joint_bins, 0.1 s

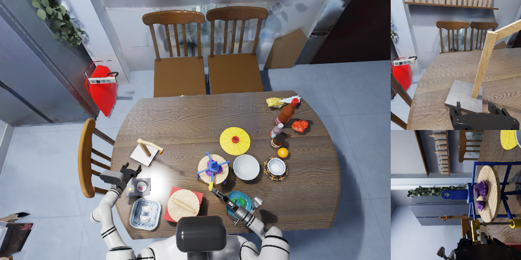R joints -30 119 -100 -73 -55 -72 137, 259 -93 162, 68 74 0, 0 0 -100, 27. L joints 3 -121 60 95 126 63 -130, 417 320 122, 78 -22 -59, -26 -97 3, 64. Camera 71 -10 1302, 42 -1 -91, -5 -100 -2

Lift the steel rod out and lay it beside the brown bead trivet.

130 125 122 128 134 134 125 102 128 128 128 128 128 128 128 255
